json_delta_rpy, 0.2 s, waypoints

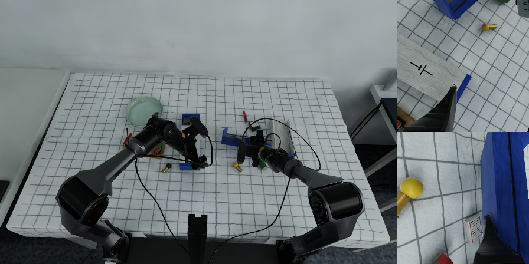R 385 -172 82, 69 23 -68, 71 -5 70, 32. L 269 39 184, 13 -43 -89, -82 -55 14, 100. Camera -133 21 928, 55 2 -83, 5 -100 1

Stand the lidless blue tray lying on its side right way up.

{"right": {"position": {"x": -2.8, "y": 30.9, "z": 25.7}, "rotation": {"roll": -1.4, "pitch": -9.4, "yaw": 10.6}, "grip": 0.00}, "left": {"position": {"x": 0.0, "y": -5.4, "z": 1.9}, "rotation": {"roll": -0.6, "pitch": 0.1, "yaw": -0.6}}}
